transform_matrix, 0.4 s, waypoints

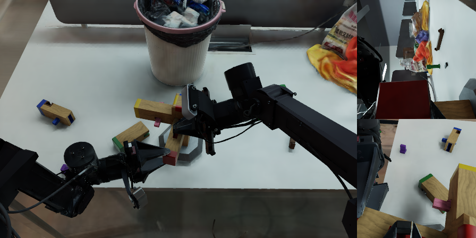R 361 22 174, -5 86 -50, 100 6 1, 12. L 306 53 134, 31 -95 0, 1 0 -100, 44. Camera -2 12 716, 58 2 -81, 6 -100 2
right matrix: -0.035 0.998 -0.047 0.361 0.501 0.058 0.863 0.022 0.865 0.007 -0.503 0.174; gripper: 0.012
left matrix: -0.951 0.006 0.308 0.306 -0.308 0.004 -0.951 0.053 -0.007 -1.000 -0.002 0.134; gripper: 0.044

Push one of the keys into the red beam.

right matrix: -0.033 0.998 -0.049 0.361 0.502 0.059 0.863 0.022 0.864 0.004 -0.503 0.164; gripper: 0.000
left gripper: 0.030
